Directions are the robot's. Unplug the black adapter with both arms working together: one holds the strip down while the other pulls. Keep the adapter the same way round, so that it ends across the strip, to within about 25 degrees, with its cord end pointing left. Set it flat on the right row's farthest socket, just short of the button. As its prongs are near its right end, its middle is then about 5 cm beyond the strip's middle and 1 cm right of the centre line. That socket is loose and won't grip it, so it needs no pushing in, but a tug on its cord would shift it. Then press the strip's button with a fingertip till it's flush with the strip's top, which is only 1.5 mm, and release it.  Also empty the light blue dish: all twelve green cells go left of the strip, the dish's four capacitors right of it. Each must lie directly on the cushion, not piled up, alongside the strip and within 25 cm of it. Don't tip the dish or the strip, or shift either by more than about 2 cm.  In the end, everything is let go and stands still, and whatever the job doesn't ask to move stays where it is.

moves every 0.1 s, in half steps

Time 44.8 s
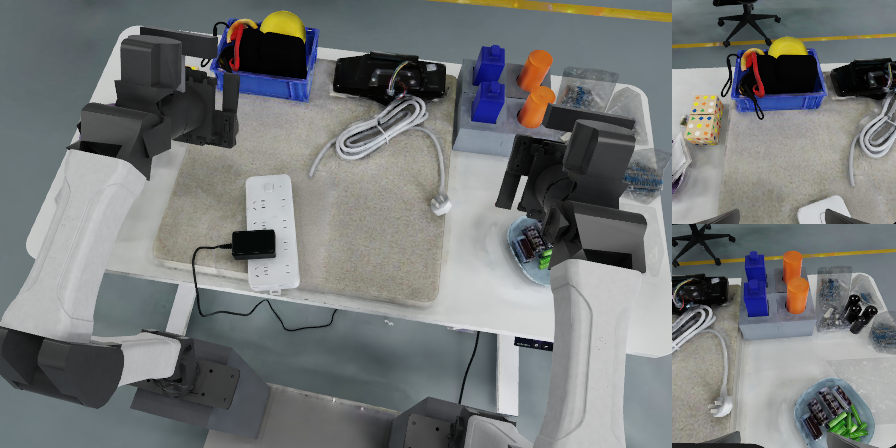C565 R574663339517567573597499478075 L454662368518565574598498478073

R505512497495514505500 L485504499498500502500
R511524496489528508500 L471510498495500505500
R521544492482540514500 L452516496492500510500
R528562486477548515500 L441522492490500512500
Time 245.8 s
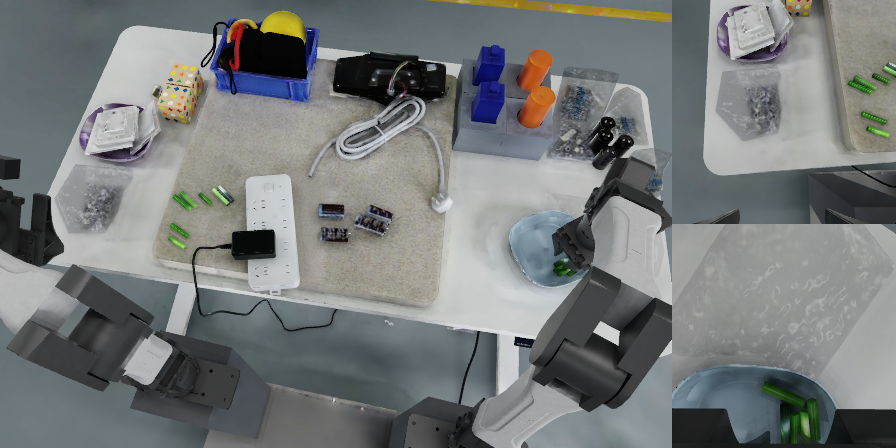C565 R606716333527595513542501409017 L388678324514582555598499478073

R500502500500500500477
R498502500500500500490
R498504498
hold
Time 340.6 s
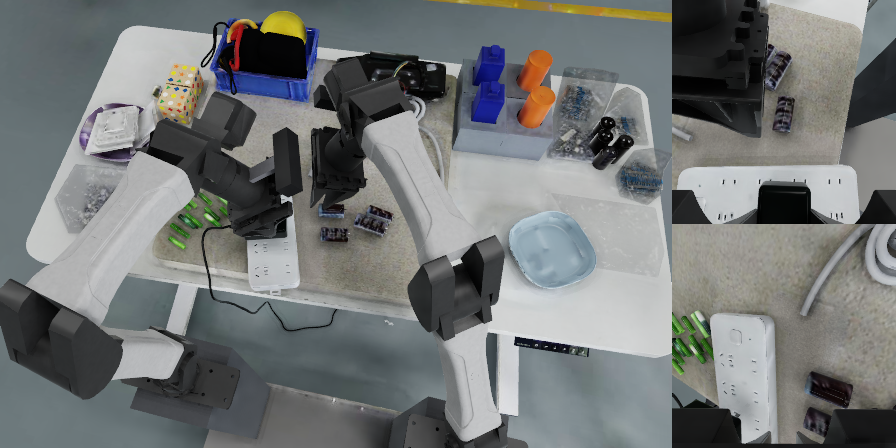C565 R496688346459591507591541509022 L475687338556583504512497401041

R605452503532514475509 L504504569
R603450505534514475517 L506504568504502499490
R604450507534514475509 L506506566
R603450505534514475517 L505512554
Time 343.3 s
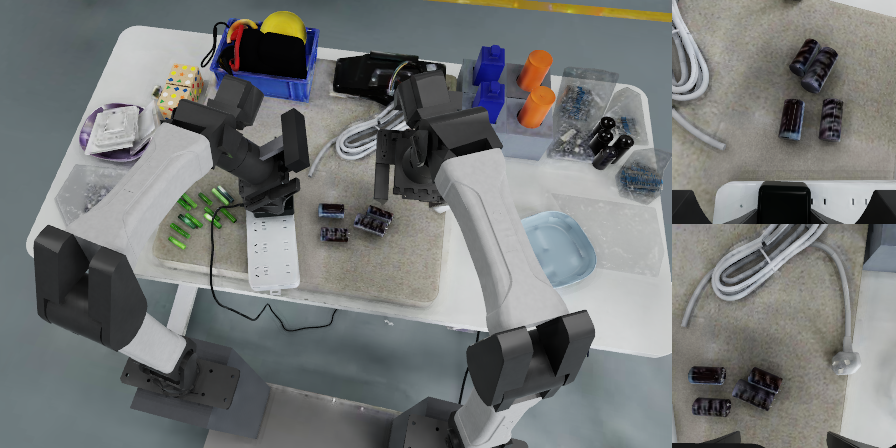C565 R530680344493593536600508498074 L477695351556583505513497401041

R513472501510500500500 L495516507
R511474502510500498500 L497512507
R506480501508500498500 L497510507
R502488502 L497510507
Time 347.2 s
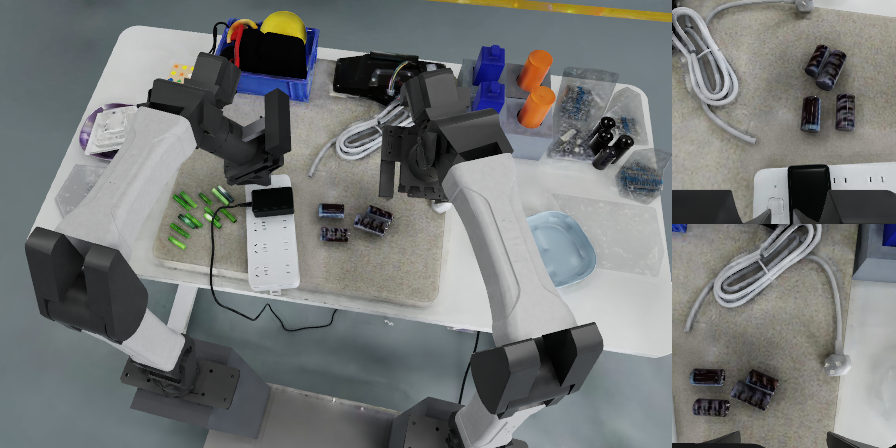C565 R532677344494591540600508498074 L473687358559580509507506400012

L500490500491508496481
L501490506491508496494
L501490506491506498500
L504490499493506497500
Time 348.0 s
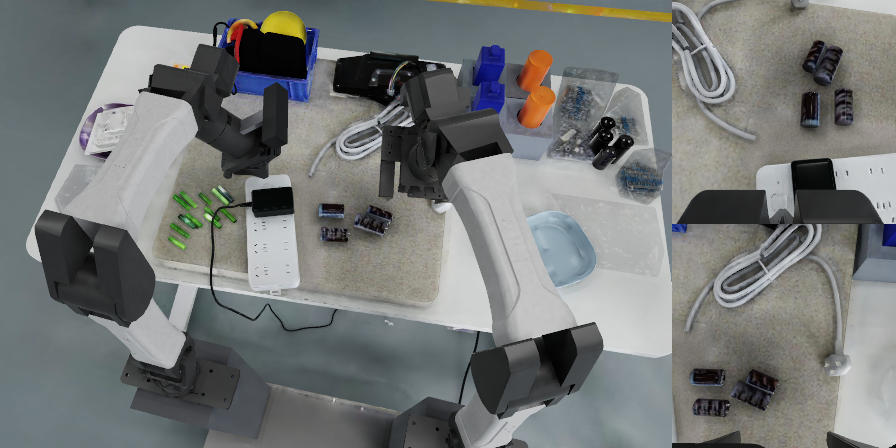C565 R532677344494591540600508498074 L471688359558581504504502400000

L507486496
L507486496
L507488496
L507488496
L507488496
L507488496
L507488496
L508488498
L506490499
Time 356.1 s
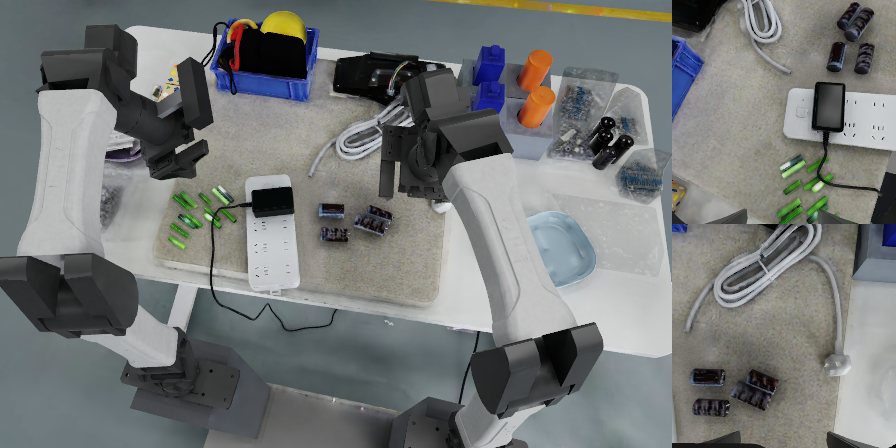C565 R532676344494591540600508498074 L443673359549585522524511404060

L472492485506494511513
L472494485504492511513
L473494487504492511508
L473494487504490511500
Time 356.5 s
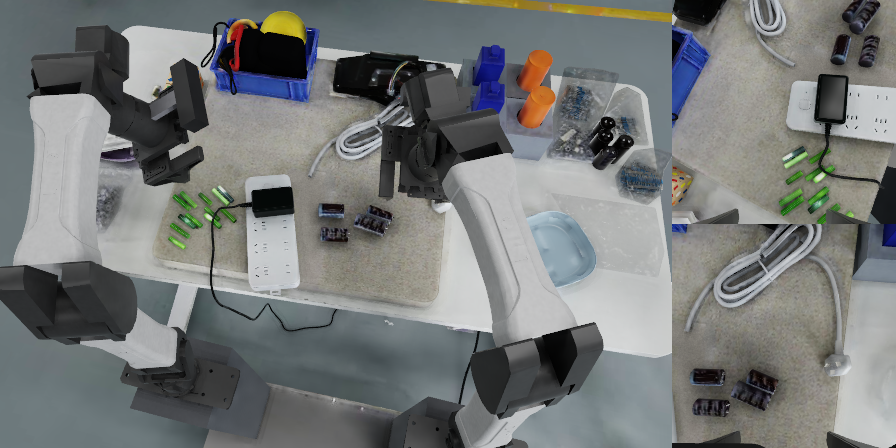C565 R532676344494591540600508498074 L440672358546586524526513404075

L475494487504490509500
L479496488502492508500
L486498491502494508500
L488500492501496506500
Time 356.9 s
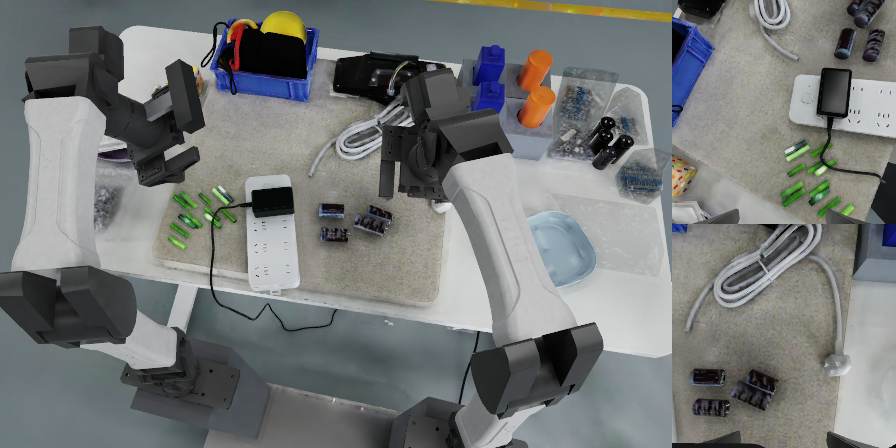C565 R532676344494591540600508498074 L438671357544586526527515405074

L490500492501496506500
L492498491501496504500
L492500491501496504500
L492498491501496504500
L492498491501496504500
L492498491501496504500
L492500491501496504500
L492498491501496504500
L492500491
L492500491
L494500491
L494500493
L494500493
L494498493
L494498493
L494500493
L494500493
L494498493
L494498493
L494500493
L494500493
L494500493
L494498493
L494500493
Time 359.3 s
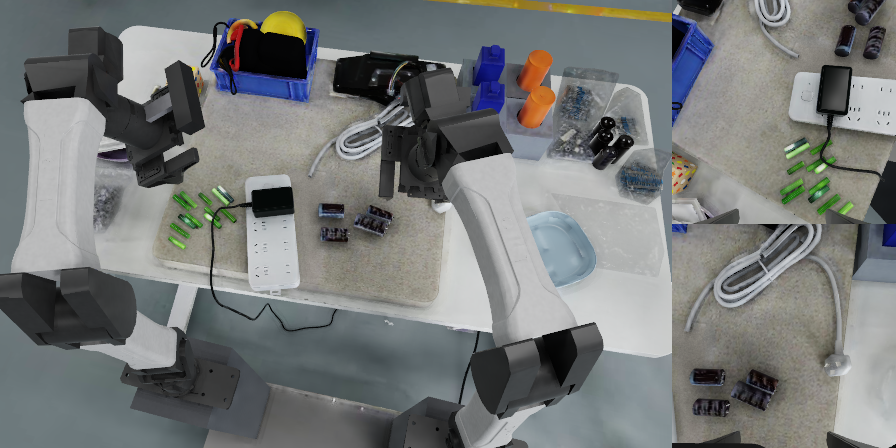C565 R532676344494591540600508498074 L438671357543587526527515405074

L495498495
L497500495
L497500496
L497500496
L497500496
L497500496
L497500496
L497500496
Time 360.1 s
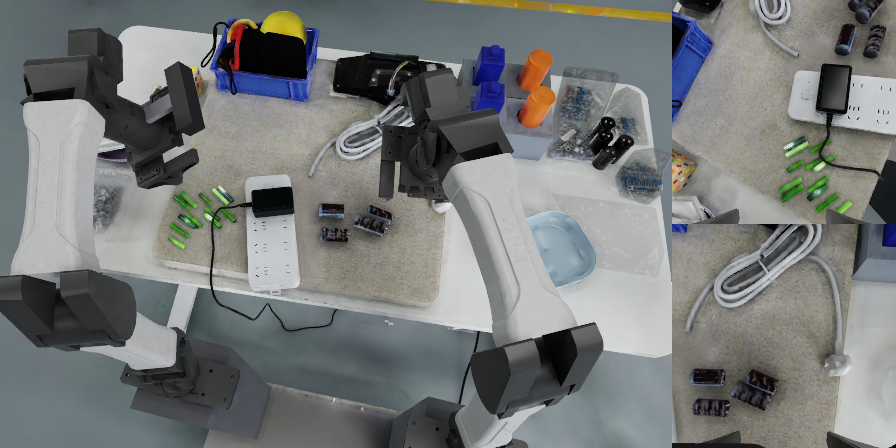C565 R532676344494591540600508498074 L437671357542587526528515405074

done
